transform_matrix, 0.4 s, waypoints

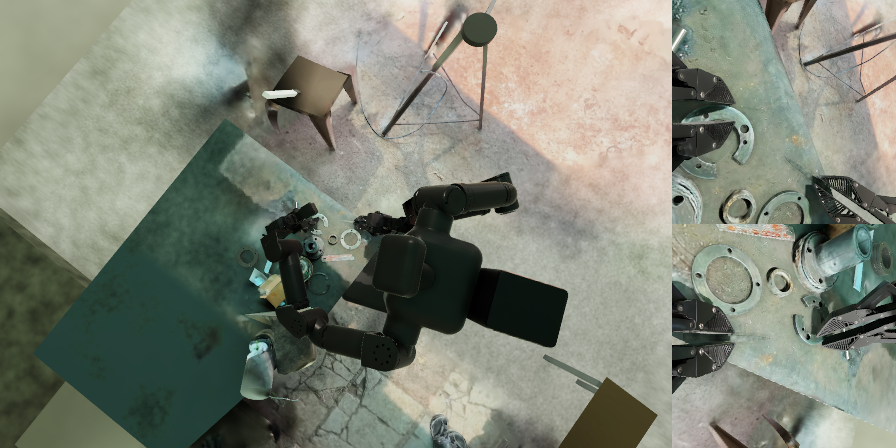R 193 -133 19, 65 10 -75, 15 -99 0, 9. L 376 -102 19, -35 -36 -87, -72 69 1, 19. Camera 247 9 1443, 2 -8 -100, -95 -31 0
right matrix: 0.741 0.152 0.654 0.193 0.111 -0.988 0.104 -0.133 0.662 -0.004 -0.749 0.019; gripper: 0.009
left matrix: -0.599 -0.720 -0.351 0.376 -0.625 0.694 -0.356 -0.102 0.500 0.006 -0.866 0.019; gripper: 0.019

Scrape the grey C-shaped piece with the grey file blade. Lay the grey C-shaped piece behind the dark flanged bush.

right matrix: 0.747 0.168 0.644 0.186 0.127 -0.986 0.109 -0.135 0.653 0.000 -0.758 0.024; gripper: 0.000
left matrix: -0.595 -0.724 -0.349 0.377 -0.629 0.690 -0.357 -0.104 0.499 0.007 -0.866 0.025; gripper: 0.000
